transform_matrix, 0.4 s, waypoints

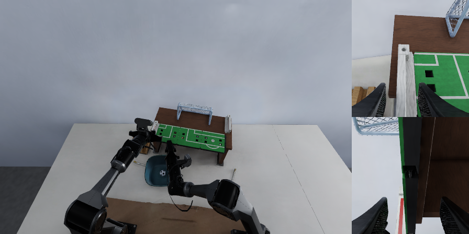R 380 90 218, 98 22 -1, -1 0 -100, 53. L 423 196 278, 81 -12 -58, -14 -99 0, 35. Camera -93 33 987, 66 4 -75, 7 -100 1
right matrix: 0.217 -0.007 0.976 0.380 -0.976 -0.004 0.217 0.090 0.002 -1.000 -0.008 0.218; gripper: 0.053
left matrix: 0.570 -0.144 0.809 0.423 -0.085 -0.990 -0.116 0.196 0.817 -0.003 -0.576 0.278; gripper: 0.035

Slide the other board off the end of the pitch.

right matrix: 0.221 -0.002 0.975 0.409 -0.975 0.000 0.221 0.097 -0.001 -1.000 -0.002 0.223; gripper: 0.054
left matrix: 0.568 -0.139 0.811 0.442 -0.086 -0.990 -0.110 0.193 0.818 -0.007 -0.575 0.245; gripper: 0.034
